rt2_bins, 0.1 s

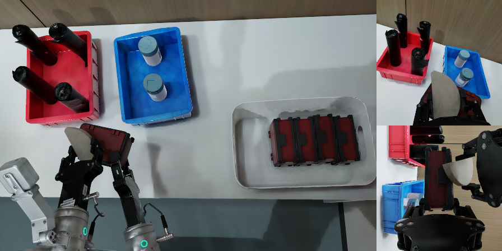R 547 10 196, 92 36 -12, 11 6 99, 46. L 565 72 240, 88 13 -46, 28 -92 28, 46. Camera 459 -194 861, 25 10 -96, 4 -100 -9

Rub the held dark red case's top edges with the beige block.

0 128 128 128 128 128 128 255 128 128 128 128 128 128 106
